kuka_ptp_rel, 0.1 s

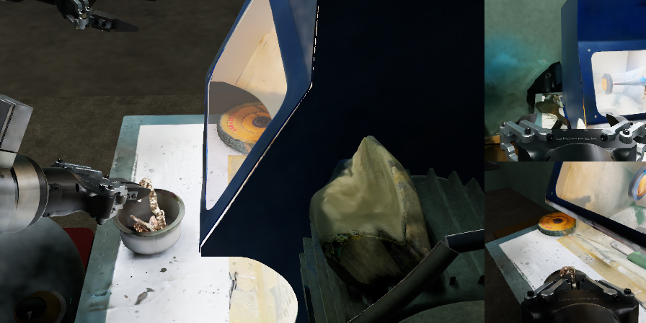R joints -74 38 -10 120 25 -14 -1, 308 -21 92, 51 67 -53, 79 -61 -1, 7. L joints 123 -80 -35 -134 -8 -7 3, 305 212 220, 96 -13 -24, -14 -99 -1, 103. Camera 413 -590 546, 2 81 -59, 100 -3 0

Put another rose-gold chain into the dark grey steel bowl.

R: PTP_REL {A1 0.36, A2 0.29, A3 -0.27, A4 -0.02, A5 -0.14, A6 -0.86, A7 0.07}
R: GRIP(0.0)
